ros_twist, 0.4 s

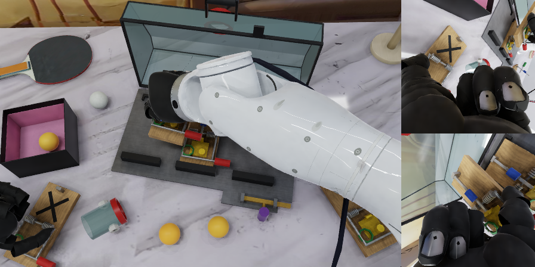R 560 69 104, 52 -24 -82, -44 -90 -1, 64, tips -74 -91 192, -63 -174 208, -50 -116 104, -25 -109 113, -14 -107 107. L 334 327 88, 41 -14 -90, -34 -94 -1, 74, tips -46 93 214, -30 181 219, -23 116 122, -2 109 119, 11 106 111. Camera 158 -5 698, 47 4 -88, 2 -100 -4

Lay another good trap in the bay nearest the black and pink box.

right_twist: {linear: {x: 0.002, y: 0.083, z: -0.048}, angular: {x: 0.00, y: -0.01, z: 0.16}}
right_gripper: {position: 0.021}
right_thumb: {thumb_x: 0.000, thumb_y: 0.000, thumb_z: 0.000}
right_index: {index_x: 0.000, index_y: 0.000, index_z: 0.000}
right_middle: {middle_x: 0.000, middle_y: 0.000, middle_z: 0.000}
right_ring: {ring_x: 0.000, ring_y: 0.000, ring_z: 0.000}
right_little: {little_x: 0.000, little_y: 0.000, little_z: 0.000}
left_twist: {linear: {x: 0.000, y: 0.000, z: 0.000}, angular: {x: 0.00, y: 0.00, z: 0.00}}
left_gripper: {position: 0.076}
left_thumb: {thumb_x: 0.000, thumb_y: 0.000, thumb_z: 0.000}
left_index: {index_x: 0.000, index_y: 0.000, index_z: 0.000}
left_middle: {middle_x: 0.000, middle_y: 0.000, middle_z: 0.000}
left_ring: {ring_x: 0.000, ring_y: 0.000, ring_z: 0.000}
left_little: {little_x: 0.000, little_y: 0.000, little_z: 0.000}
